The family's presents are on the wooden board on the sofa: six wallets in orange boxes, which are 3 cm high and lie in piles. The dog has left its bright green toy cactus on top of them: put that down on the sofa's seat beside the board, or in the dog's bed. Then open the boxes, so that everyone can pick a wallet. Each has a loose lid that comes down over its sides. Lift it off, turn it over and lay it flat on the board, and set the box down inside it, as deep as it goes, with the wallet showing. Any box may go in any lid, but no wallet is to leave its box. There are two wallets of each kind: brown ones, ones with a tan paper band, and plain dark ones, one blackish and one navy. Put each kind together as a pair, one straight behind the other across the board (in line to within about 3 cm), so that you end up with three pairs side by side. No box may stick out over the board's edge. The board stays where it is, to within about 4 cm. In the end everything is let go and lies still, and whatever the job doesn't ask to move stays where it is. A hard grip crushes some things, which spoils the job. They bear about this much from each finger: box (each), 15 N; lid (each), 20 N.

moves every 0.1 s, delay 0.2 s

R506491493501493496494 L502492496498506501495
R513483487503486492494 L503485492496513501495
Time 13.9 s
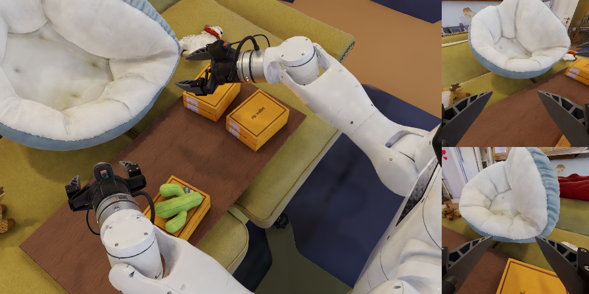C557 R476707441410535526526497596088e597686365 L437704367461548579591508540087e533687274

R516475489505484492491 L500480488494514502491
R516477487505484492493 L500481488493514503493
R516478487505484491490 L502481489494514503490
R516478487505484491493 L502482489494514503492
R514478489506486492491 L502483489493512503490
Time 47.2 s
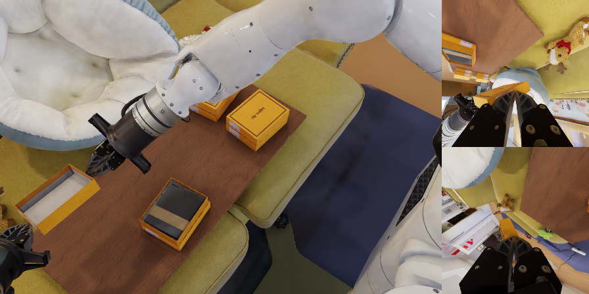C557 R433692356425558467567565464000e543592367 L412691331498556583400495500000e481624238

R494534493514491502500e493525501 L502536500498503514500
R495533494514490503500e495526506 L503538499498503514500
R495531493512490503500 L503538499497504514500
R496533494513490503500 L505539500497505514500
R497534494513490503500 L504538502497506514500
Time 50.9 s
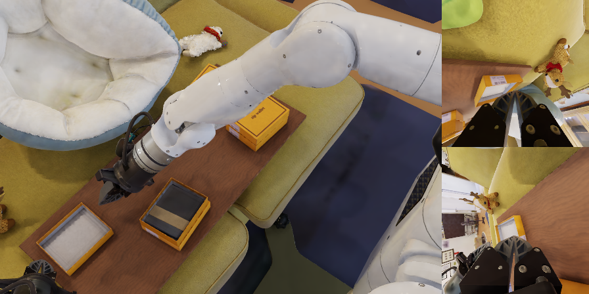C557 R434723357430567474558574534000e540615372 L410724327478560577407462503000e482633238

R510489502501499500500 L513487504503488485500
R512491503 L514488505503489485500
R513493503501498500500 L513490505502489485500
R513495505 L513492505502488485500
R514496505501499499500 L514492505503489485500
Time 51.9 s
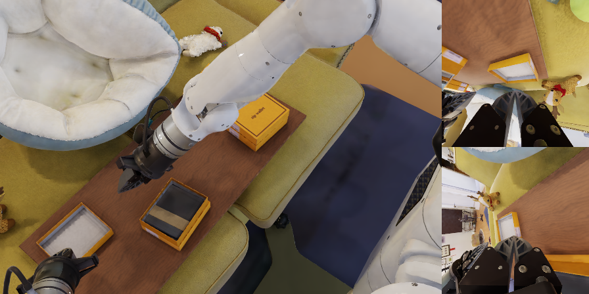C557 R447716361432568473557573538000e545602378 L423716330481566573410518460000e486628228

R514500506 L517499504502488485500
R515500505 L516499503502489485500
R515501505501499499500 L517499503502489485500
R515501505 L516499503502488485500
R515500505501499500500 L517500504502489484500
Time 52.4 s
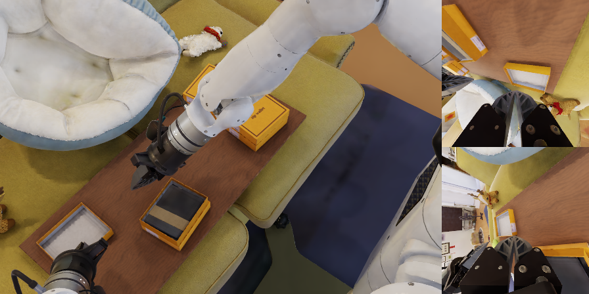C557 R454716363432568472556572541000e547597381 L432716332484569571433545441000e488627225

R515501505502499500500 L516500504502489485500
R515501505 L515500503502488485500
R515500505501499499500 L517500503502489485500
R515500505501499499500 L517500503502489485500
R514500505501499500500 L517500503502489485500
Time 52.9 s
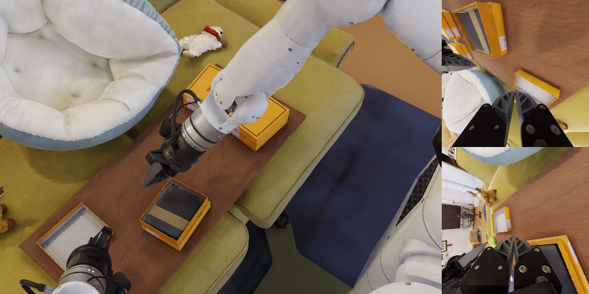C557 R461716364433569472555571543000e549595382 L439716334488570571459561432000e489627223

R515501505501499500500 L516500503502489485500
R516501506501499500500 L515499503502488485500
R515501505501499500500 L515499503502488485500
R515501505502499499500 L517500503502489484500
R515500505 L516500503502489484500
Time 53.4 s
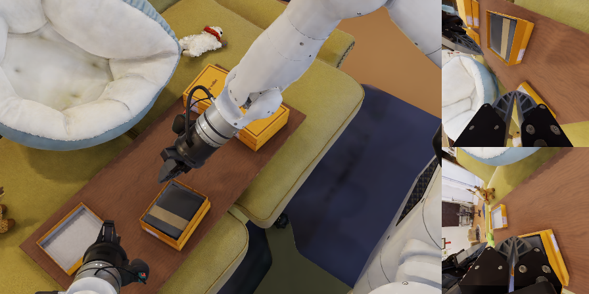C557 R469716367434569472554570546000e551592383 L447716336493570571498571430000e490627222

R515500505501499500500 L515500503502489485500
R515501505 L516500503502488485500
R515501505501499499500 L517500503501488485500
R515500506e499494495 L517500503501489485500
R514500506501499500500e498495493 L516499504502489485500e504505496
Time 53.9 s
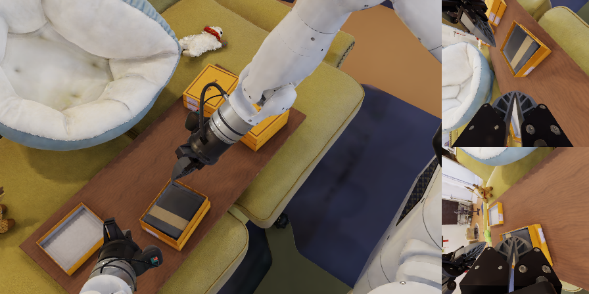C557 R476716368434570472554569548000e553589384 L455716337496569572530570435000e491627221

R510502503 L510500501501494491500e504505496
R509502503501499499500 L510501501501495492500
R509501503 L510500501501493491500
R509500503501499500500 L510500502501493491500
R506500502e496498492 L506500501501496494500
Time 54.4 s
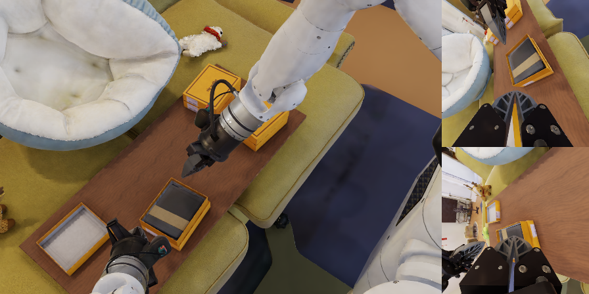C557 R481716370435570471553569550000e553588382 L460716339499568574552563443000e492628220

R505501503e494498491 L506500501501497495500
R507502503 L507499501501495494500
R508501503501500499500 L508499501501494493500
R507500502 L508499502501495493500
R504500502 L504500501501497496500
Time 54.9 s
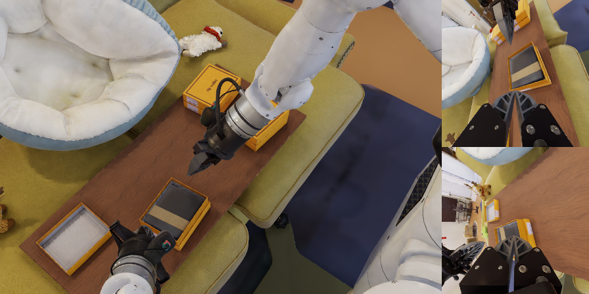C557 R484716371435571472552568551000e552587381 L464716339500566575566556450000e492628219

R502501501e497500495
Re497500495
R502501500
hold
hold
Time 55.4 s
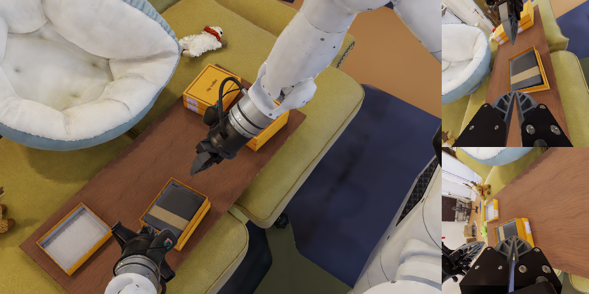C557 R485716371435571472552568551000e551588380 L464716339500566575568555451000e492629219

hold
R497509500 L500508500
R493517500 L499516500500501500500
R495522499 L501523499
R498522498 L501523500
R499517497 L503519501
R499511496e493510495 L503513501
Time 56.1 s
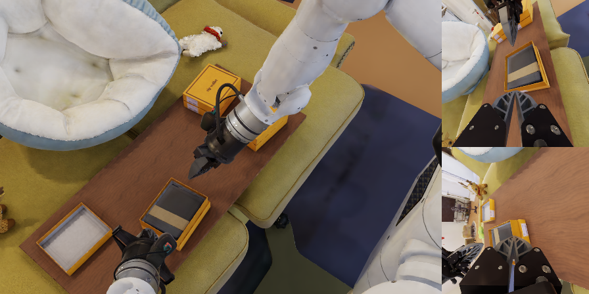C557 R483723372435571472553568551000e549592380 L464723340500566575567556451000e491631221

R497505495e494505493 L504507503
R497503495 L504504505
R495500494 L505502507
R495500491 L506501507
R496500494 L505501505
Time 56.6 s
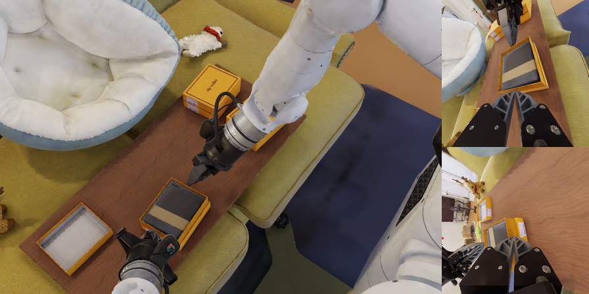C557 R482726369435571472553568551000e547596379 L465726341500566575568555451000e490633223

R498499496 L504500503
R498492496 L504493503
R498485496 L504486503
R491477495501501501500 L496478502502499500500
R486474493502502502500 L489475501504497500500
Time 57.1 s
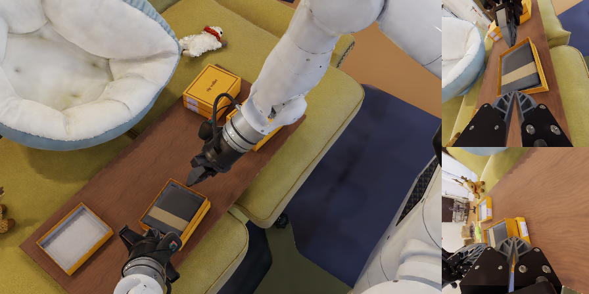C557 R482724369436572473553567551000e547594377 L466724342500567575568555451000e490632223

R476479489503501502500 L478483499505496500500
R470488488503501502500 L472490498505496500500
R466493486503501502500 L468497496505496500500
R467496487503501502500 L469499496506496500500
R467496487502501502500e497506500 L469501496505495499500
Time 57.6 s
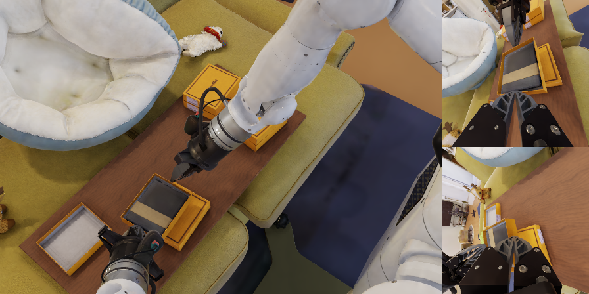C557 R469716366433572481555565553000e546589372 L452717339494560580571559462000e491631221

R467497487502501502500e497508502 L470502496505495499500
R466496487502502502500 L469501497506496499500
R467498486502501502500 L469502496506496498500
R467498486502501502500 L468502496506495498500e498514509
R468498487503502501500e495513500 L469502497506495498500e498516510
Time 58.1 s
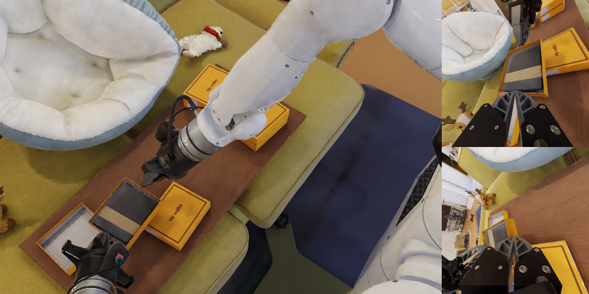C557 R455716362431572487555563554000e544592369 L437718336488552584575560473000e490634224

R467497486503501501500e496514502 L470503496506495497500
R466496486501501502500 L470503496506496497500
R469497487502501502500 L472502497506496497500
R475499488502501502500 L477502499505496498500
R479499489e497515503 L482502500504498498500
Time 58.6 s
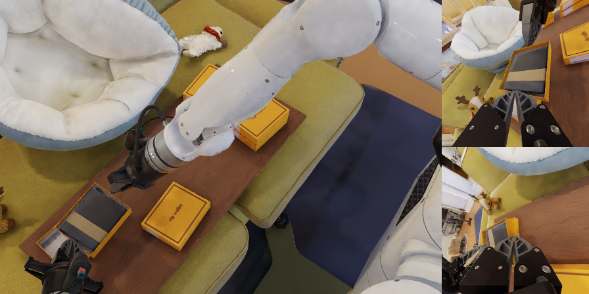C557 R439715358430571494557560556000e541598367 L420718333483543588580559487000e488640230

R488499492e500511510 L492501502503500499500
R489498493499501501500 L493500502503499499500
R489499494 L494500503503499498500
R489498493500500501500 L493501502
R491499493e500509504 L495500503502500499500
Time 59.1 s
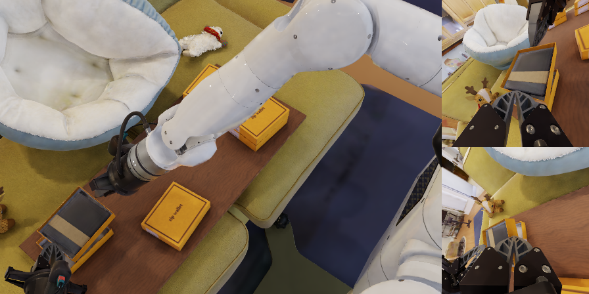C557 R432715356429571496557560556000e539603367 L413719331480539590582557493000e487644235

R492499493500500501500e500510506 L495499503
R492499494 L496499504503500499500
R492499494500501501500 L496500504
R493499494 L497501503502500499500
R496499493e500506503 L499500503
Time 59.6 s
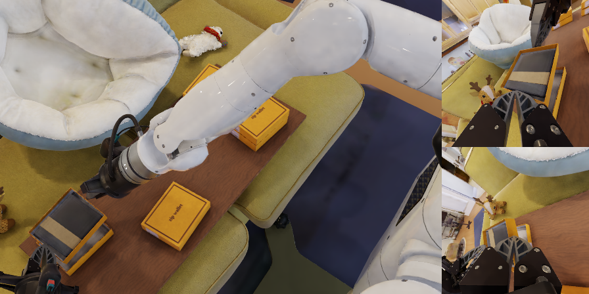C557 R428715355429570499557559556000e539607368 L409719331479536591583556497000e487646238

R498499495e501504505 L502500504
R499499496 L504499505
R499499497 L504499505
R498499496 L504499505
R498499496 L503500504
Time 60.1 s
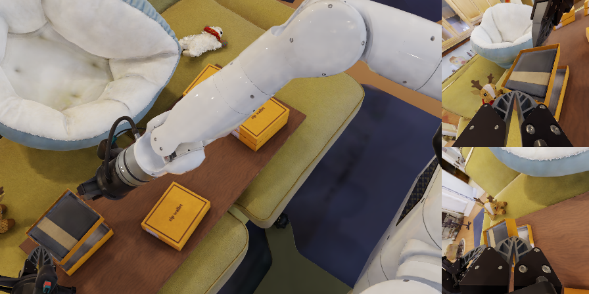C557 R428715355429570499557559556000e539608368 L408719330478536591583556497000e486647240

R499499496 L503500504
R499499495 L503500504
R499499495 L503499504
R501507495499501500500 L503506505500503500500
R502514495499502501500 L504513505500504501500
R502517493 L502515505
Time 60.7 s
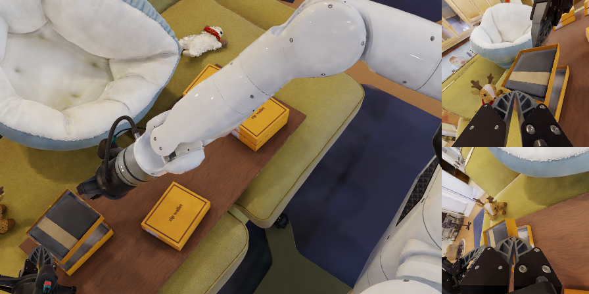C557 R428715355428570500558560556000e539609368 L408720331480536591583556496000e486648242

R501515493 L503515503
R499511494e500515503 L502513503
R498510493e500515503 L502512502
R496506492 L500507501
R495501491 L499502499
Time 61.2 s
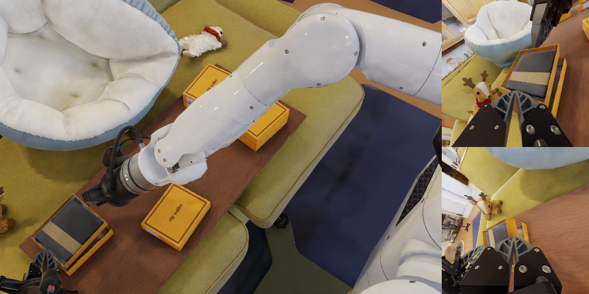C557 R428723355428570500558560555000e538615368 L408726331481536591582557495000e487653249

R495499490
R497501491498499501500 L500499501499501501500
R500505493495499504500 L502499503496501503500
R501508494493499506500 L503499503494501505500
R505511495493500505500 L508498504494502505500e502490473
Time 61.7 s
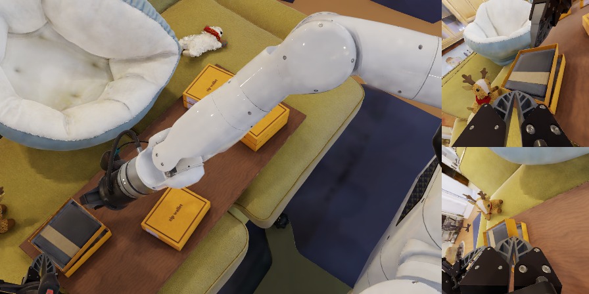C557 R426723353426567498556563553000e538618369 L406727329479538590581558494000e487653250

R505509494493500505500 L509498503494502505500e504492476
R505505492496499503500 L508495501499501503500
R506502491 L510497500
R503500492496499497500 L507502500497501496500
R499499494493499494500 L505503502494501493500
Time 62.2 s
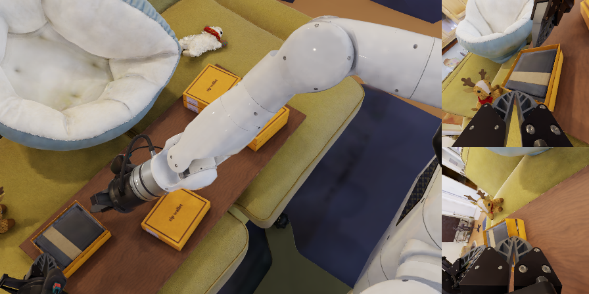C557 R430728352423564493554570547000e540622373 L409727328478545587578562488000e487648241

R495498498492500493500 L502501504493501492500
R495499498491500492500 L502502504493501491500
R497499498495500496500 L503500505496501495500
R498497498 L504499505
R500502495 L505504503
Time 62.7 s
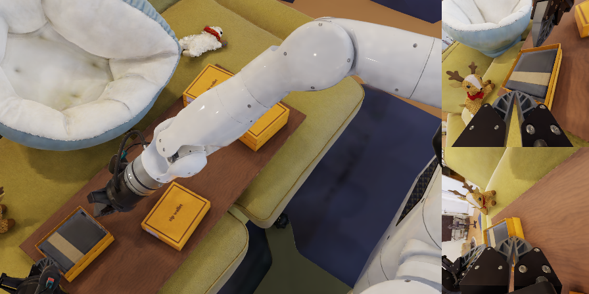C557 R430729352431571486562568540000e540623373 L409728328483556581584551483000e486647241

R499504494 L504507502
R500503491499498500500 L506506498500500499500
R501500487499497500500 L508504493500499499500
R501498486499497501500 L509502491500499499500
R502498486499497501500 L509502492500499500500
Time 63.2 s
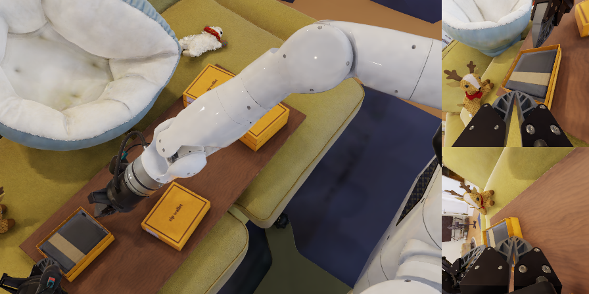C557 R430731351432572485562567541000e540624373 L410730327483556581585551483000e486647240

R503498493 L504502494
R504498499 L500502494
R504498503 L498502495
R504499506 L495501494
R503496507 L494496494
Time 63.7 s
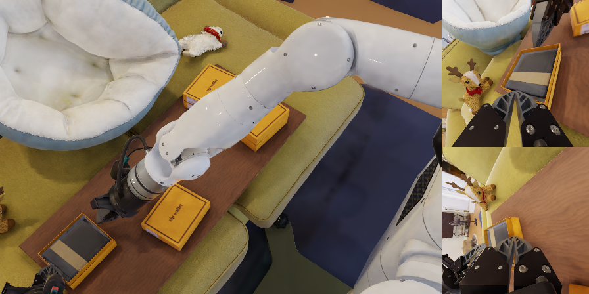C557 R432730348432571482560568542000e540622374 L411730323483555581585551484000e487645236

R502492506 L494492495
R501486505 L495486495
R501483504 L495483495
R500489504 L495488496
R500496503 L496495497
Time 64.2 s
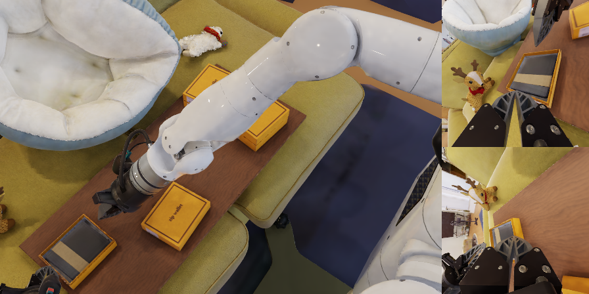C557 R433725349432571482560568542000e541619376 L411726322483555581585550484000e487644235

R501500502 L498500497
R500500502 L497500496
R500500503 L497500496
R500500503 L496500496
R500500502 L497500497
